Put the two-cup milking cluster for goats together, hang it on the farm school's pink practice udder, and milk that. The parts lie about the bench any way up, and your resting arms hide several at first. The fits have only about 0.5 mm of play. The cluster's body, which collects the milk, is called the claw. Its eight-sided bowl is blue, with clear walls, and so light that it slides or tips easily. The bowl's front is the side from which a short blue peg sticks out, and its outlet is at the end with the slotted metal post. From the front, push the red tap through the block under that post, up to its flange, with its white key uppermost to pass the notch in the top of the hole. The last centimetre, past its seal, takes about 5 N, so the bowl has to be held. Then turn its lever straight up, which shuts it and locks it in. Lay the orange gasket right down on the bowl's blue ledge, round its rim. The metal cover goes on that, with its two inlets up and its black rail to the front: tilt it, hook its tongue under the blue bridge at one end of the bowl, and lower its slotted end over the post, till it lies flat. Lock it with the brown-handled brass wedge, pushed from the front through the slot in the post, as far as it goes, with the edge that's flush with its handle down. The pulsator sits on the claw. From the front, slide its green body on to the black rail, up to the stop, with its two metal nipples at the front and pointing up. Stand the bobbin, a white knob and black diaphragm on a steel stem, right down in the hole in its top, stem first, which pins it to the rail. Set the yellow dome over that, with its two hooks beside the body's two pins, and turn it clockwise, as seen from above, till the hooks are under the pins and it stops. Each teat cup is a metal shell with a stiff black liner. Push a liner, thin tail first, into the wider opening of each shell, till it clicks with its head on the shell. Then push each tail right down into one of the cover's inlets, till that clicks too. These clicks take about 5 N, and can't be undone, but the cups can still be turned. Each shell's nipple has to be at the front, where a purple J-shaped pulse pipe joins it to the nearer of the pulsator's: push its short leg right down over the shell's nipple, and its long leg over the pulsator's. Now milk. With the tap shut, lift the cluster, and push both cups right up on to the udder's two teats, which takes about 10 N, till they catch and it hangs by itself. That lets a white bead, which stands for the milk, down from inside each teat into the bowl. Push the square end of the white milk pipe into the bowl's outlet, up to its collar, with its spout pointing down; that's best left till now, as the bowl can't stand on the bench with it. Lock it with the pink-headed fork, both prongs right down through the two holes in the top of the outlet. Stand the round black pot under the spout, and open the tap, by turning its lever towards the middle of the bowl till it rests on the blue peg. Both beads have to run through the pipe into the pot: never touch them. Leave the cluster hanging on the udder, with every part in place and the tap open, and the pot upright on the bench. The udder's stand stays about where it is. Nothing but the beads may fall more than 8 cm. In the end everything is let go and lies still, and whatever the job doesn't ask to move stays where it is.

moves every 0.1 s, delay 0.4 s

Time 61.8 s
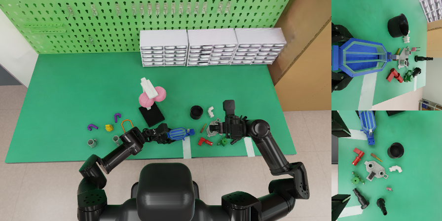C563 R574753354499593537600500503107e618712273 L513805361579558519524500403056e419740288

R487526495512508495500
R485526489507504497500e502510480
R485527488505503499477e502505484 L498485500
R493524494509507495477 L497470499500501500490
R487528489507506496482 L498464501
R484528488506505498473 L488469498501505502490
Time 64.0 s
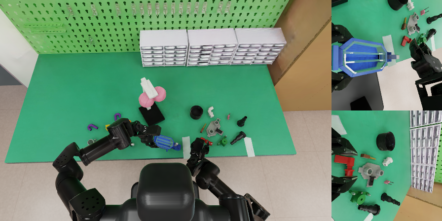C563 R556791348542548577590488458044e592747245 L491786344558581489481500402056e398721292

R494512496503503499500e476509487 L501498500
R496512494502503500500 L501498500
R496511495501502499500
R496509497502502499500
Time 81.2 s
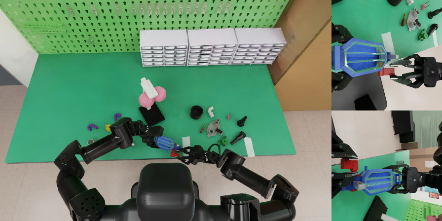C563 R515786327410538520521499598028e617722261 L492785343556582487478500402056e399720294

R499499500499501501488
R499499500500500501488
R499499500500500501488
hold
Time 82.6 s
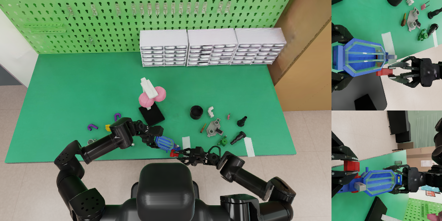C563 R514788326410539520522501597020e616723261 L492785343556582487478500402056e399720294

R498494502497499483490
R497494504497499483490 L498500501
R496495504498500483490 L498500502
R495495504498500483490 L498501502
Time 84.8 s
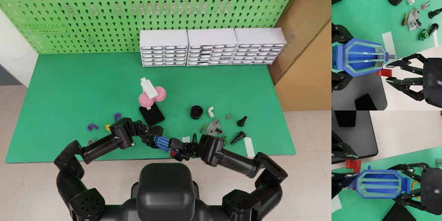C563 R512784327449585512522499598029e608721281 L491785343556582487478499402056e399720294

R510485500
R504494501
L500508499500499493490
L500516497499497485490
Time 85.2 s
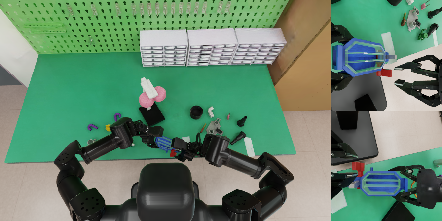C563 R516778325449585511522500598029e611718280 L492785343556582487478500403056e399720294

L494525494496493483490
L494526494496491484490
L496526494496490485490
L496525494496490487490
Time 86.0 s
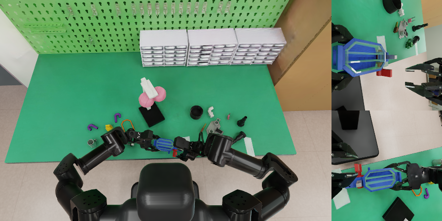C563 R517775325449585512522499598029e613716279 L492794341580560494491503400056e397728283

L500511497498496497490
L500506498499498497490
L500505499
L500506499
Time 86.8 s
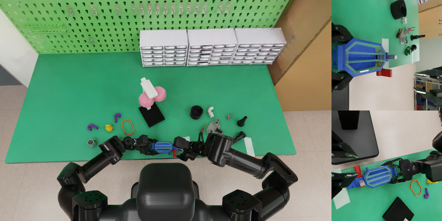C563 R517775325449585512522499598029e613716279 L491803340587550502503500400056e399734277

L500501498
hold
hold
hold
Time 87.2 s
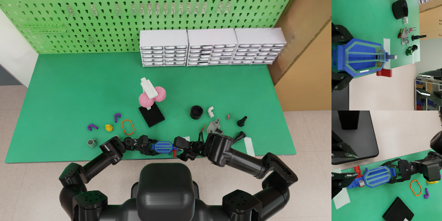C563 R517775325449585512522499598029e613716279 L491805340587550502503500400056e400735277

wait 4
L500500500500500500517
L500500500500499500517
L500500500500499500514
hold
L498501500
hold
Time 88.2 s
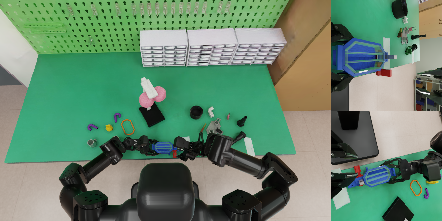C563 R517775325449585512522499598029e613716279 L492805340587550502503500400063e400735277

hold
R504512508501496502508 L489493500
R509524516501493505508 L477487500
R516530515499494504506 L474487501
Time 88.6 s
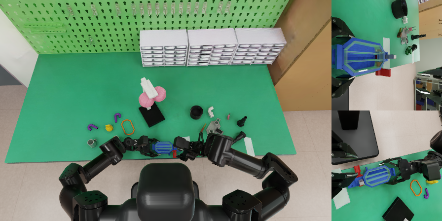C563 R517775325449585512522499598029e613715279 L492805339587550502503500400072e399735277

R516530516499494504518 L480489500499495501500
R515531517500493504516 L484491498498490501500
R514531514499494504511 L485493496499490501500
R512530514499494505500 L488495496499489501500
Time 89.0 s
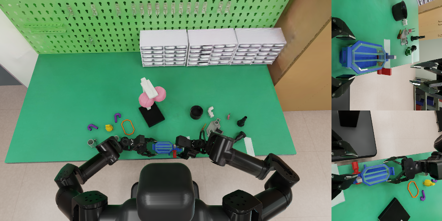C563 R518779329444582509515499599036e615714278 L486802340587550503504500400072e396732275

R511532516499493505500 L490496497498487501500
R511531514499493504500 L492497496498488501500
R505518507499497502500 L490497497497486501500
R501508501 L488496498497483502500
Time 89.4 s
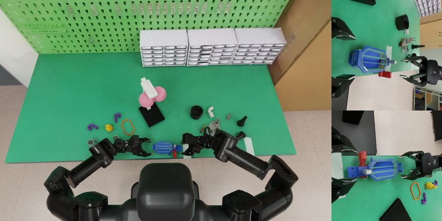C563 R523790337437578504504499600052e614716277 L479798340585551514517498401072e389728270

R498502498 L487496499497482502507
R498502498 L488496499497482501507
R498502498 L488498501497481502505
R499502498 L488499502497481502500
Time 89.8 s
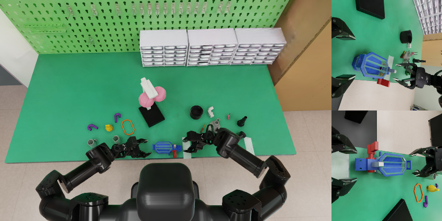C563 R527798342434575499498500600052e611719279 L475797340579553530538496408072e384724265

L488498503498482501508
L487499505498482501508
L487500506497481502506
L488500507497481502500
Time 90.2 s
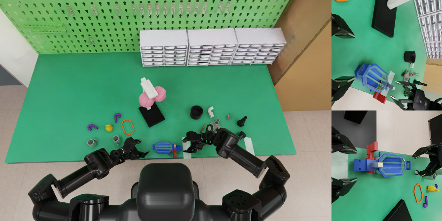C563 R526798341433575498498500600052e611720279 L469795341566557549563494422078e380721260

L490499508497482501500
L490500509497482500500
L489500510498481501506
L489501511498481501506
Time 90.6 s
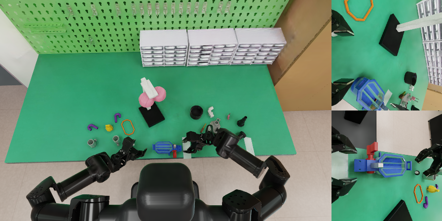C563 R526798341433575498498500600052e611720279 L463795344548560564582493444086e380721258

L490501512498482501505
L489502514498481501500
L489503516497481501500e519522499
L489504516497481500500e521523501
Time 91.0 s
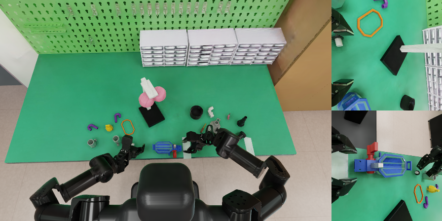C563 R526798341433575498498500600052e611720279 L457796348528564572595494469089e382725257

L488504518498480500500
L487505519498480501500
L490503521498482501500
L491502519499485501500
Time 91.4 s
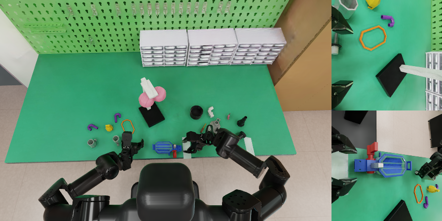C563 R526798341433575498498500600052e611720279 L452797354506567574600495496092e388732258

L493502516499488500500
L497501509500494500500
L497500509500495500500
L495501509500494501500
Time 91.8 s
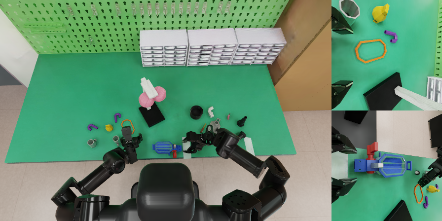C563 R526798341433575498498500600052e611720279 L446799361485569570597498523092e397740260

L496500509500494500500
L497500508500494500500
L497500508499494500500
L498501508499494500500
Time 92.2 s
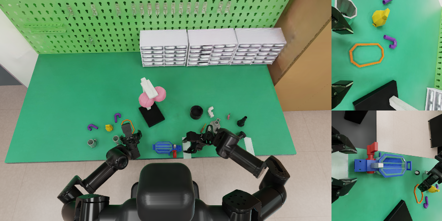C563 R527798341434575498498500600052e611720279 L444800364477570567594499534092e402743263

L497500508500495500500
L499499505
L499499502
hold
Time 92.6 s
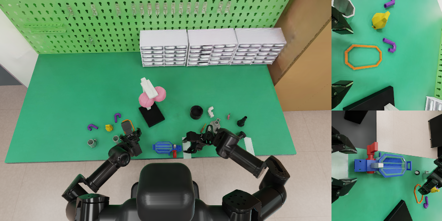C563 R527798341434575498498500600052e611720279 L442801367471571564591500542092e405744265

hold
hold
hold
R494507500 L498506507
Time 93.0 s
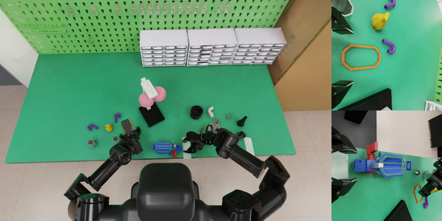C563 R527798341434575498498500600052e610720279 L441801368469571563590500544092e407745266

R488513499 L496511511
R487513497 L495510510
R489511498 L497507507
R492509500 L498505506
R492507500 L499504505
R493506500 L499503504
R496504500 L500502503
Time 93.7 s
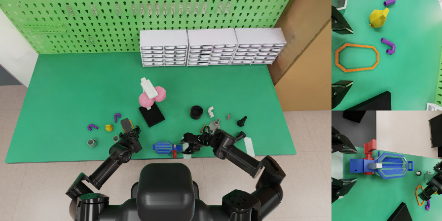C563 R523803341434575498498500600052e608722280 L440805371469571563589500545092e408745268

R498501499500500501466 L500502503
R500500500501500501466 L500504505
R501500500500500500475 L499505505
R501500500500500500487 L499504504
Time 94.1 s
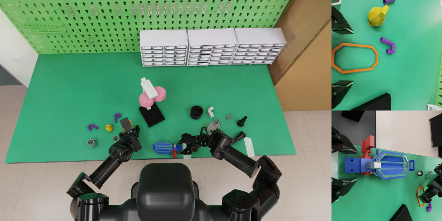C563 R520806341434575498498500600052e606724281 L439806373469571563589500545092e409745269

R501499501500500500487 L500501503500501500463
R501499501500500500487 L501500502500501500463
L501499501500500500472
L500500500500500500489
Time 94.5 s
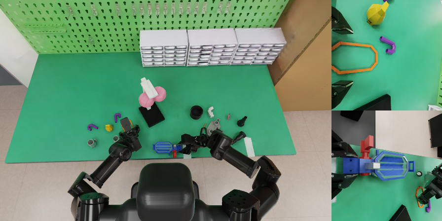C563 R520806340433574499497500600032e605725281 L438808374469571563589500545092e410745270

L501500500500500500489
L501500500500500500489
hold
hold
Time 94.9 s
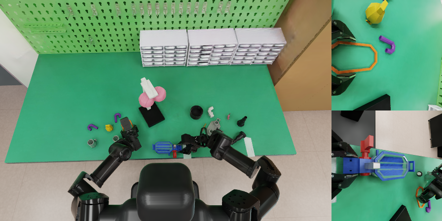C563 R520806340433574498497500600032e605725281 L438808375469571563590500544067e409745270

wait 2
L501481499500501500490
L501462499500502500490
L508462498501510500490
L514474494500517501490
L517484488499519501490
L518485489500519501490
L518487488500519501490
L518487488499519501490
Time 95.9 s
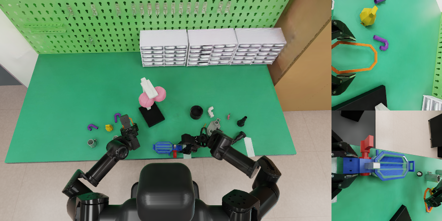C563 R520806340433574498497500600032e605725281 L441797373475571565593500536067e404742270

L518488489499519501490
L518488490500519501490
L517490489500519501490
L517490489499520501490
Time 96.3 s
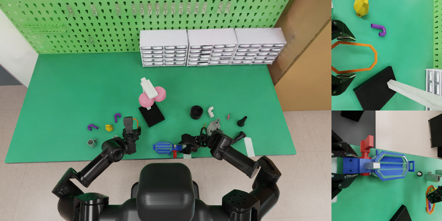C563 R520806340433574498497500600032e605725281 L449792368493572569600501509067e396736269

L517491489499519501490
L517490490500519501490e494491504
L517492489500519501490
L517492489500519501490
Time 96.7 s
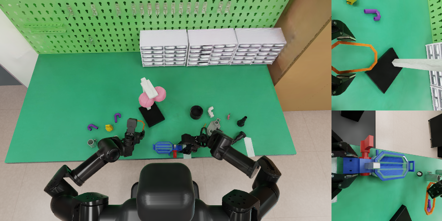C563 R520806340433574498497500600032e605725281 L457789364512573567598502480067e391731270

L517492489500519501490
L518493489500519501490
L517494489500519501490
L518494488499519501490
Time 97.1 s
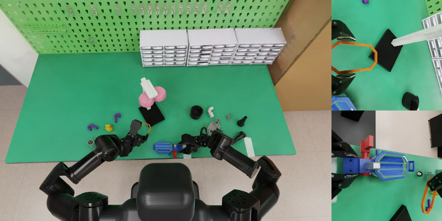C563 R520806340433574498497500600032e605725281 L465786359530574560589502454067e388727272

L517495489499519502490
L518495489500519501490
L519496489500519501490
L519498488499519501490
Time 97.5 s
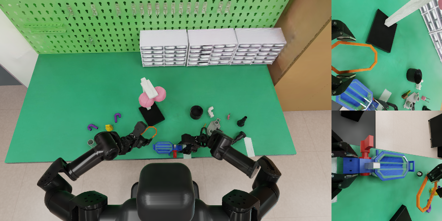C563 R520806340433574498497500600032e605725281 L473784354545575549572502431067e387723276

L519498488499519501490
L518499489500519501490
L519500489500519500490
L519501488499519500490
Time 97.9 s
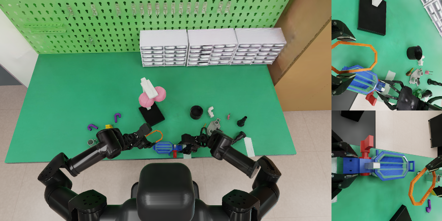C563 R520806340433574498497500600032e605725281 L481783349555577533550502414067e388720280

L517503489499518501490
L515504491500515501490
L511503493500511501490
L505506496499506501490
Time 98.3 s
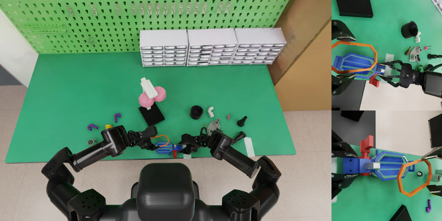C563 R520806340433574498497500600032e605725281 L488783344562577516524501403067e391718286

L502508500
L501509500
L501508499500501500490
L501509498
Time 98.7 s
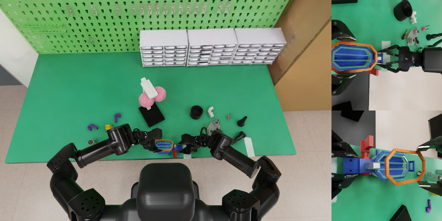C563 R520806340433574498497500600032e605725281 L494784340563578503505500400067e394718290

L500509497
L500508497500501500490
L500505499
L500502499
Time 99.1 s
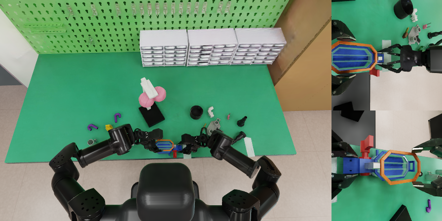C563 R520806340433574498497500600032e605725281 L494787340562578503504500400067e395719291

hold
hold
L500503499499500499490
L500505499
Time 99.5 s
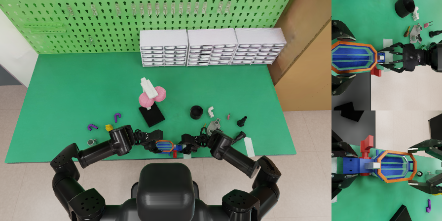C563 R520806340433574498497500600032e605725281 L494789340562578502503500400067e395719291

L499506499498499499490
L500505499
L500504499
L500504499500500499490
L499504499500500497490
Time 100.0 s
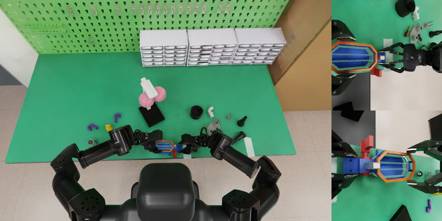C563 R520806340433574498497500600032e605725281 L494790340563577502503500400067e396720290

L496504499500500497490
L495504499500499497490
L497503499
L498503500499500498490
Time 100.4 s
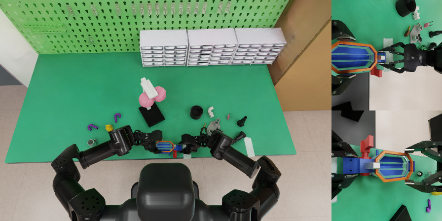C563 R520806340433574498497500600032e605725281 L495792340565576501503499400067e396721290

L499503500499502497490
L499504500500501497490
L499504499500499497490
L499504499
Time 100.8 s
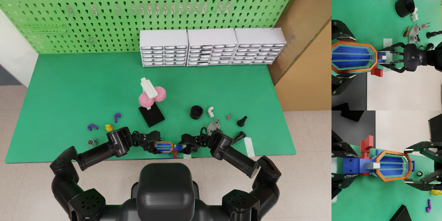C563 R520806340433574498497500600032e605725281 L494793340568574502504499400067e394721288

L498504499
L498503499
L498503499
L498503499
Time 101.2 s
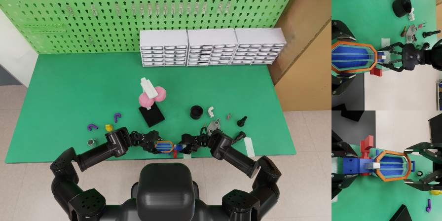C563 R520806341433574498498500600032e606725281 L494793340571570501502499400067e394722287

L498503499
L498503499
L498503499
L499502499
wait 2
L499499499500499503490
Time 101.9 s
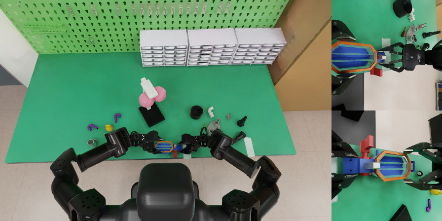C563 R520806341433574498498500600032e605725281 L494793340571570501503499400067e394722287

L499498499500499505490
L500497500500500503490
L501498501
hold
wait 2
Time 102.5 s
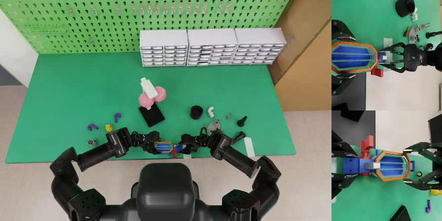C563 R520806340433574498497500600032e605725281 L494793339568573502504499400067e394722287

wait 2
L500500500500502499490
L499501499500503497490
L499502499500500498490
L498503499500497499490
L499502499
L499502498499501500490
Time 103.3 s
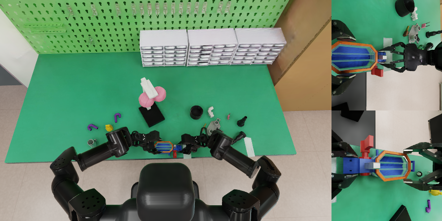C563 R520806340433574498497500600032e605725281 L494793340569572501503499400067e394722288

hold
hold
hold
hold
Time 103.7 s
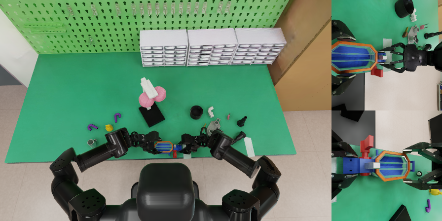C563 R520806340433574498497500600032e605725281 L494793340570571502504499400067e394722287

R500501500500500500516 L499501499500500500516
R500501500500500500516 L499501499500500500516
R500500499500500500513 L500500500500500500513
R499500499 L502498501
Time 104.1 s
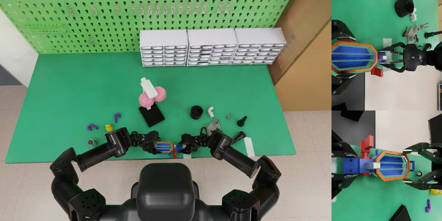C563 R520806340433574498497500600032e605725281 L494794340570571501504498400067e394722287

R498500498 L502498502
R498500499 L501498501
L501498501
R509489499
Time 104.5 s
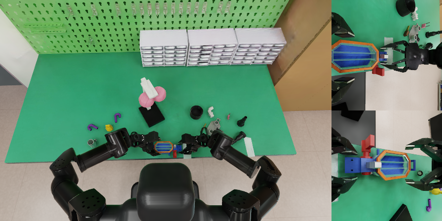C563 R520806341433574499498500600046e606724281 L493794339570572501504498400081e394722287

R519478499
R520481502
R524487509501502498500 L491491501
R528489513500504498500 L483482500
R530488516500505497500 L480480502
R531492518501505497500 L492476499500496499500
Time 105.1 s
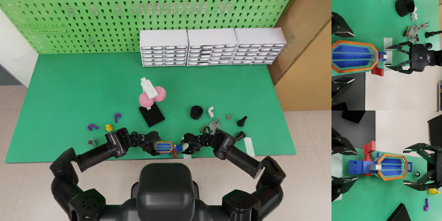C563 R524801340433574498497500600046e609722279 L493794339570572501503498400082e394722287

R532494520501505497500 L503471496500493498500
R534496522500506497500 L508467495501493497500
R533495523500507497500 L512468494501491497490
R533495522501507496500 L515468494501490498490
